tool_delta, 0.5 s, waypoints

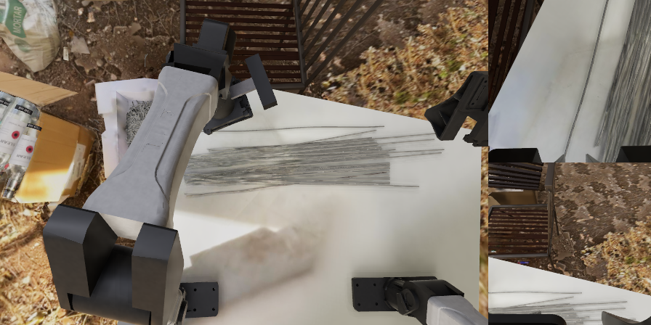R 371 399 167, -2 65 76, 100 -1 4, 73. L -38 562 203, 24 96 13, 34 4 -94, 24. Camera 642, 6 98 20, 100 -6 0

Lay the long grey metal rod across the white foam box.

R500500500 L659542569488491531501
